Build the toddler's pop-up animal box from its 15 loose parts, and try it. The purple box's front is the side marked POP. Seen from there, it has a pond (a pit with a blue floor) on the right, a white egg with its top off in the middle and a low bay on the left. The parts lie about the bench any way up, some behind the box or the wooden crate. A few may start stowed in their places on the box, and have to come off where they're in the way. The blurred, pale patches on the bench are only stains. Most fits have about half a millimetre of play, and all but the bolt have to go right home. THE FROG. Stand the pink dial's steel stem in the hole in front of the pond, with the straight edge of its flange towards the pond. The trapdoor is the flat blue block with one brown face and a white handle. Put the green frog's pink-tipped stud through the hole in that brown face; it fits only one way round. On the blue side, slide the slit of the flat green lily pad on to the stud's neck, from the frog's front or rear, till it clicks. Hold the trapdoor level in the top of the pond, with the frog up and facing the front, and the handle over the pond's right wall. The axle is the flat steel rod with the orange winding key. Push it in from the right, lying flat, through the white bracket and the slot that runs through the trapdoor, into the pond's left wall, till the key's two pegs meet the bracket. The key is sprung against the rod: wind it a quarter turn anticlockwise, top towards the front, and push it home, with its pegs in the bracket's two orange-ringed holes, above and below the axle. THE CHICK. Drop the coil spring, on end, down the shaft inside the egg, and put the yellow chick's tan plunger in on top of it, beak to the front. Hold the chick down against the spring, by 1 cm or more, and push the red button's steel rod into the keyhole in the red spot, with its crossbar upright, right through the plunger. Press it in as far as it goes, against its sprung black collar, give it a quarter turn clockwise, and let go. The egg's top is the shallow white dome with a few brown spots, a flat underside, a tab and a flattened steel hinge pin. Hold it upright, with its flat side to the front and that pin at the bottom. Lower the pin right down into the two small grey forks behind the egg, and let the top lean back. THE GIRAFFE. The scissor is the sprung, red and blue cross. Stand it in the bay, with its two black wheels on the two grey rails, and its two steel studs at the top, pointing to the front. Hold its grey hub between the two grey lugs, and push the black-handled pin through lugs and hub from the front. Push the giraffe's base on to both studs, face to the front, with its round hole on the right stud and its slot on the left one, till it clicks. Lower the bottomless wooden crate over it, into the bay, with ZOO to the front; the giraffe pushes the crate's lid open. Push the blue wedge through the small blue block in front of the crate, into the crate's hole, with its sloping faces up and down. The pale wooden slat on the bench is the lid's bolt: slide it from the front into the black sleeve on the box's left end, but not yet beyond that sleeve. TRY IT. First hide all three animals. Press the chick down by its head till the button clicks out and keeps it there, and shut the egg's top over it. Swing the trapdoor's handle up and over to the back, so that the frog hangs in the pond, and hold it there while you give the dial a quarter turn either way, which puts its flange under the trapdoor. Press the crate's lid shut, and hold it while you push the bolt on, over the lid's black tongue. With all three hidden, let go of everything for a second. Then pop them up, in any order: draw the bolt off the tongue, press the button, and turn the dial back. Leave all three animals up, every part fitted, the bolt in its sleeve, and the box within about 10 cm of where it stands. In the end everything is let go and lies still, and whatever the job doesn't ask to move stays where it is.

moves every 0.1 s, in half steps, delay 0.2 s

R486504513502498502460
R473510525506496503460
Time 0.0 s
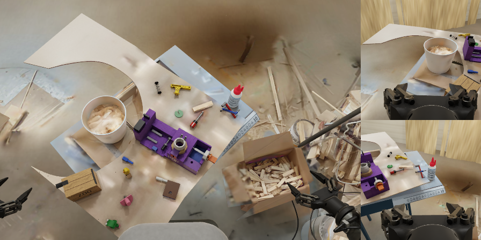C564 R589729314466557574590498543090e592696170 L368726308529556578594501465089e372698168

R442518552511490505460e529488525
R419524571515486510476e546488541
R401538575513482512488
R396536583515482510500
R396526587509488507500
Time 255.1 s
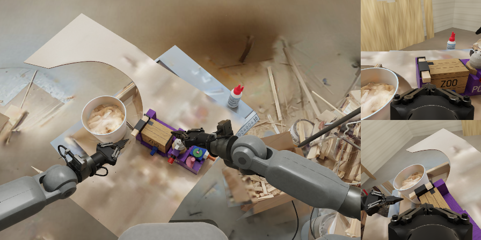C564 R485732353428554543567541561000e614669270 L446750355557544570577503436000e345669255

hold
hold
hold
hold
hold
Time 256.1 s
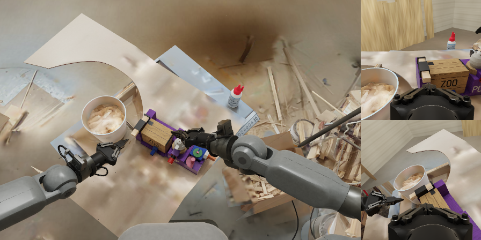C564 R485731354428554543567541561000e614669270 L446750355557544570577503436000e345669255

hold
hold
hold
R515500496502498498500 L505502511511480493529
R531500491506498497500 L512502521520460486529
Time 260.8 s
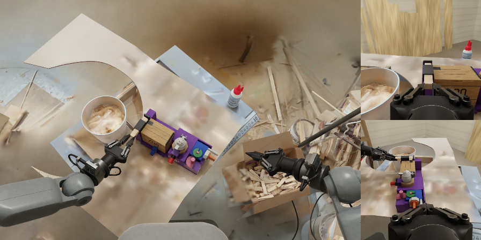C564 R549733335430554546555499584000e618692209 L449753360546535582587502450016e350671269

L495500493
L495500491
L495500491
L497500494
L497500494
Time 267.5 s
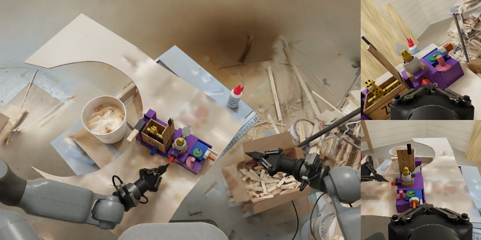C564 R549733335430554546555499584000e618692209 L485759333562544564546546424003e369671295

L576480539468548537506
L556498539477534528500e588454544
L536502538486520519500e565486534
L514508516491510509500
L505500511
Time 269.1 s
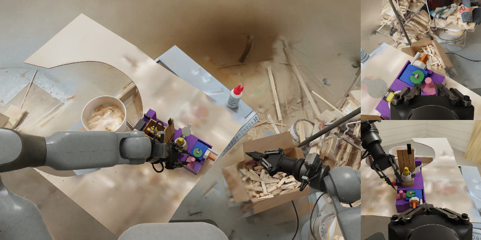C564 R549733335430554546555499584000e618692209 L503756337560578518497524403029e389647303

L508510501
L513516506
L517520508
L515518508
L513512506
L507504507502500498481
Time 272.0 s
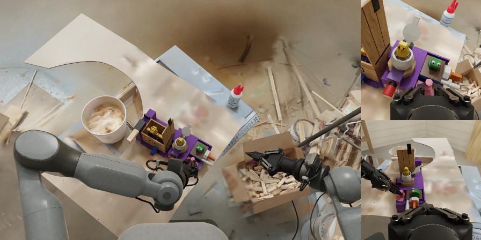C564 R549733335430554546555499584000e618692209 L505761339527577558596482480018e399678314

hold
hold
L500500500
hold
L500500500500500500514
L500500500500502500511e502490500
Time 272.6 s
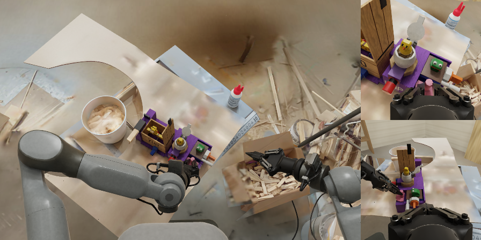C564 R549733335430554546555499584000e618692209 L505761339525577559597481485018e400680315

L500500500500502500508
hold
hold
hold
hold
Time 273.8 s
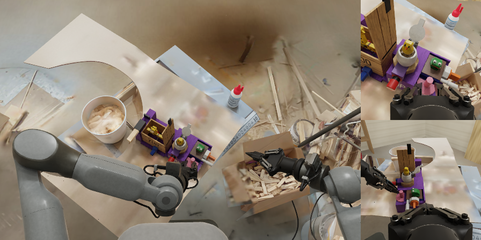C564 R549733335430554546555499584000e618692209 L503757335525577559597481484028e399675314

L489440473
L491434473
L493432475
L496446481e495450487
L497464488e499456490
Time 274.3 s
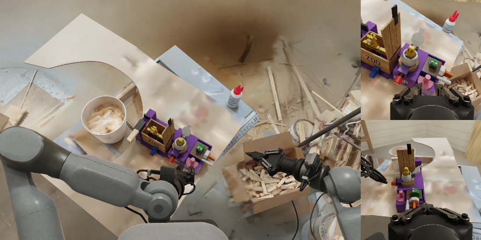C564 R549733335430554546555499584000e618692209 L500745328525577558597481485028e397665312

L498482496
L500494498
hold
hold
hold
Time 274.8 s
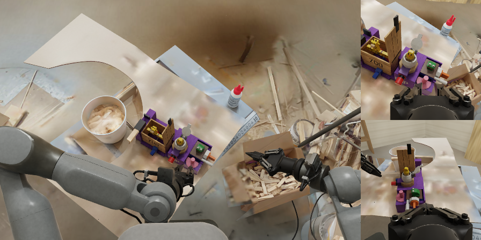C564 R549733335430554546555499584000e618692209 L499737326525577559597481484028e396658310

hold
R500500500500500500540
R500500500500500500540
R500500500500500500532
R500500500500500500512
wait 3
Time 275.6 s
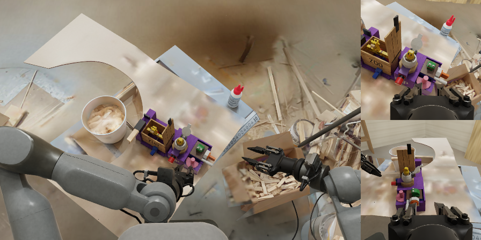C564 R549733335430554546555499584040e618692209 L499737325525577559597481484028e396658310

hold
hold
hold
hold
hold
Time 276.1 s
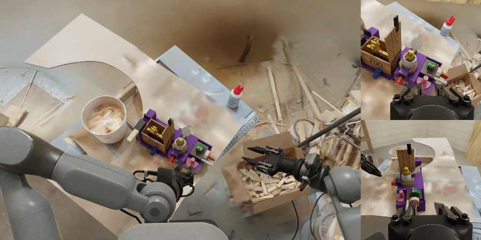C564 R549733335430554546555499584040e618692209 L499737325525577559597480484028e396658310

hold
hold
hold
hold
hold
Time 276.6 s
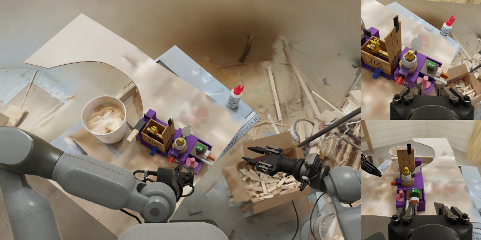C564 R549733335430554546555499584040e618692209 L499737325525577559597480484028e396658310

hold
hold
hold
hold
hold
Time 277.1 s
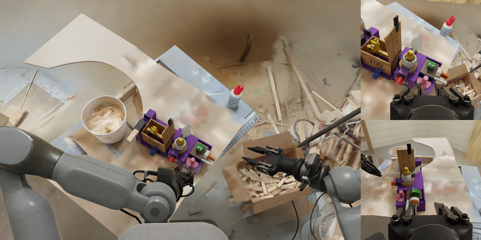C564 R549733335430554546555499584040e618692209 L499737325525577559597480484028e396658310

done
